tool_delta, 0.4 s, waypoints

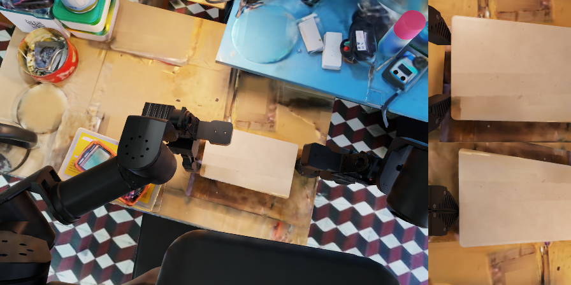R 228 852 94, -34 94 9, 24 -1 97, 0. L -38 861 137, 18 98 -4, -19 -1 -98, 73. Camera 921, 0 98 18, 100 0 0

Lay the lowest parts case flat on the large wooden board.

R501483500502503498500 L520515505500502501499
